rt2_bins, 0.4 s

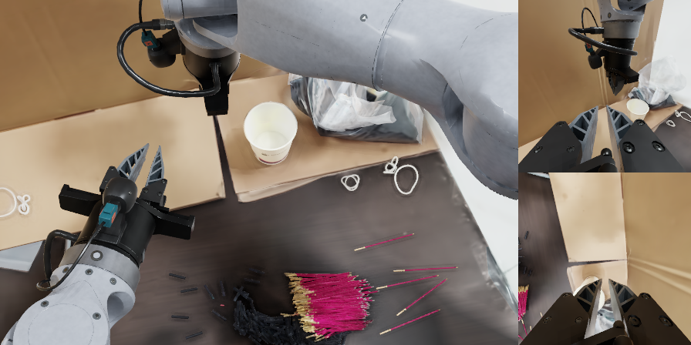R 538 -1 159, 15 4 -99, 99 -4 15, 9. L 423 81 212, 90 -32 -29, -36 -93 -10, 12. Camera 100 7 845, 41 -6 -91, -16 -99 0

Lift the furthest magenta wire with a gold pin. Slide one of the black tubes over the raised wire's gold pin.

0 128 128 128 127 128 128 227 128 128 128 128 128 128 222
